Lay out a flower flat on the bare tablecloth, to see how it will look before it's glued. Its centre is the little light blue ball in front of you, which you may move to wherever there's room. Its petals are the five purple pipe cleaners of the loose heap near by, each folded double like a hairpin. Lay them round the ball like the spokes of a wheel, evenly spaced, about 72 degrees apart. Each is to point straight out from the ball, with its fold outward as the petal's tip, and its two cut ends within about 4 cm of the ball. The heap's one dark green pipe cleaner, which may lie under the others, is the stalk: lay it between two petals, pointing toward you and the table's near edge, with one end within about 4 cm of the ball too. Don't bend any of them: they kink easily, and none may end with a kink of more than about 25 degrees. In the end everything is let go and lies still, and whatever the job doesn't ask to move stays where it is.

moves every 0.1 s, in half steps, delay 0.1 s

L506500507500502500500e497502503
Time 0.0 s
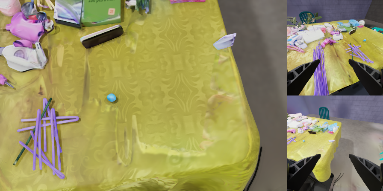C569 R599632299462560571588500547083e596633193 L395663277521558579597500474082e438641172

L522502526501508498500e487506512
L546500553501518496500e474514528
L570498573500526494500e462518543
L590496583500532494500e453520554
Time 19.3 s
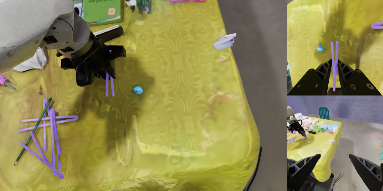C569 R599632299462560571588500547083e596633193 L481689337532595497405531494012e419594279

L557512557505500487500e564516528
L551506550507500488500e557514520
L542502540506500490500e546512514
L530500527503500493500e535510510
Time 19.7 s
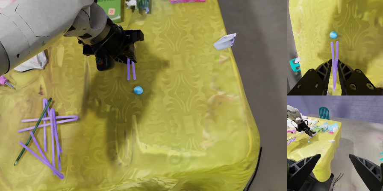C569 R599632299462560571588500547083e596633193 L493690348541591500409541496012e432597284

L518500516e521506506
L504502506e510502502
hold
hold
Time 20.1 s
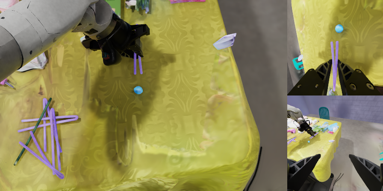C569 R599632299462560571588500547083e596633193 L496690351543590501410543497012e436598286

hold
hold
L501512498
L499524497
L497532497
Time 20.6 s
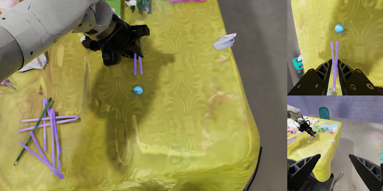C569 R599632299462560571588500547083e596633193 L496691351544590501410544497012e436598286

L498520499
L498506499500498500514
L498500499500498500514
L499502497500500500510
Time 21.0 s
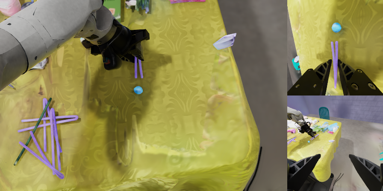C569 R599632299462560571588500547083e596633193 L496695350544590501410544496019e437600286

hold
hold
hold
hold
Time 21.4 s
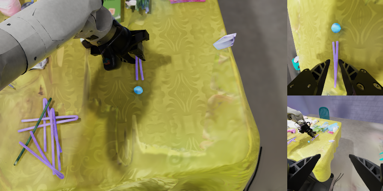C569 R599632299462560571588500547083e596633193 L496695350544590501410544496025e437600285

L496490500
L491482501
L496462500
L504450495
L488434476e456434491
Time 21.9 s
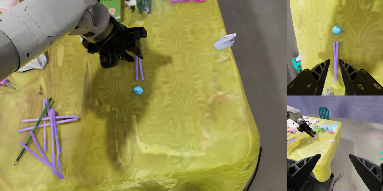C569 R599632299462560571588500547083e596633193 L495690350544590501410544496025e433596285

L466428454e432422477
L457442451
L470460450
L472470452
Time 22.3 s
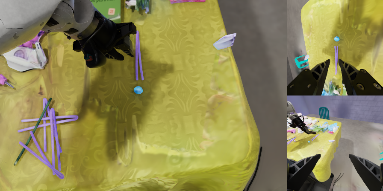C569 R599632299462560571588500547083e596633193 L489677343544590502410544496025e422585281

L468466457
L482480474
L495494490
hold
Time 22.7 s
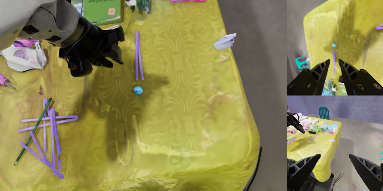C569 R599632299462560571588500547083e596633193 L484672336544590501410544496025e415580276

hold
hold
L497504497499498502500e500496500
L490512487499492504500e495488496
L479522472499486508500e491476490
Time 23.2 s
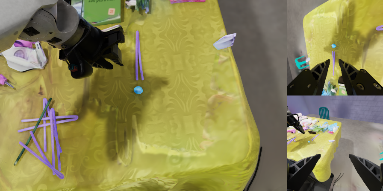C569 R599632299462560571588500547083e596633193 L483673336543590502410543494025e414579276

L460532454497478514500e485464483
L442542434493470517500e483456478
L423546416492462520500e481452471
L407546399488458525500e480450469
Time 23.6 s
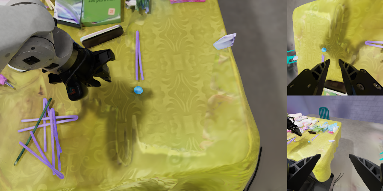C569 R599632299462560571588500547083e596633193 L474681326533594507409534475025e412572272

L397542384485456526500e482452465
L394534376485454526500e482456465
L399524374485456526500e484460464
L415512383487462523500e486468469
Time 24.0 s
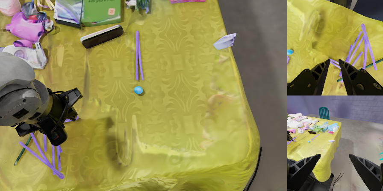C569 R599632299462560571588500547083e596633193 L452689304512599505418513444025e408563266

L437504404489470517500e489476474
L466500439491482512500e493486484
L488500476496494505500e498496495
hold
